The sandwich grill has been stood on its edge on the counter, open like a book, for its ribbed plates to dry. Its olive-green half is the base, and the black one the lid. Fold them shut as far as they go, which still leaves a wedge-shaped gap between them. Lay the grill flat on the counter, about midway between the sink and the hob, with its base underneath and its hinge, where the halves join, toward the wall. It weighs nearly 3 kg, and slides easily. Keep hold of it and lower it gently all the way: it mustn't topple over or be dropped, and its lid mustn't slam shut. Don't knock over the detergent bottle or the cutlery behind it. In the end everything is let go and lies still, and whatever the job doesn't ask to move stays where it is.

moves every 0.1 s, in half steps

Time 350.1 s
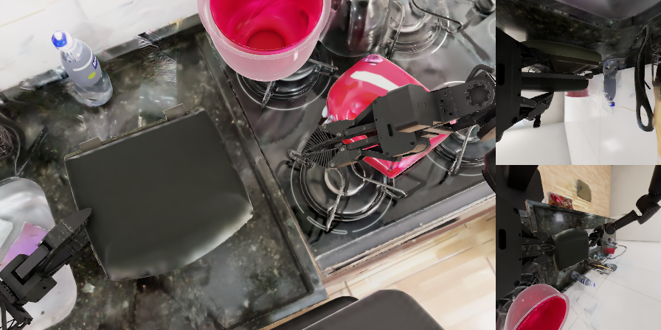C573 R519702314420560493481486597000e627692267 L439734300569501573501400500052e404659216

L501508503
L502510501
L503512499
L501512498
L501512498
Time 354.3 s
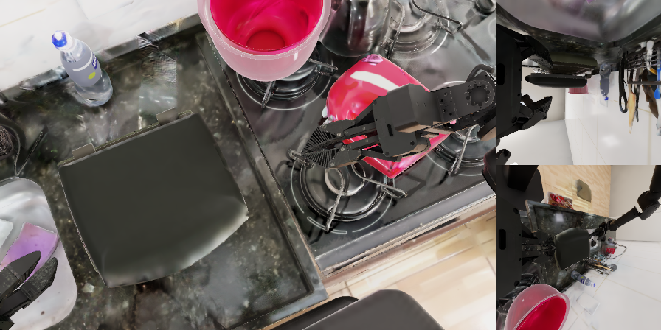C573 R519702314420560493481486597000e627692267 L424733284569500572500400500076e402658209

hold
hold
hold
hold
hold
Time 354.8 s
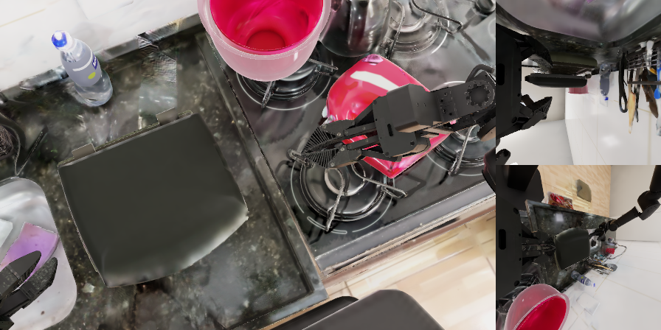C573 R519702314420560493481486597000e627692267 L424733284569500572500400500076e402658209

done
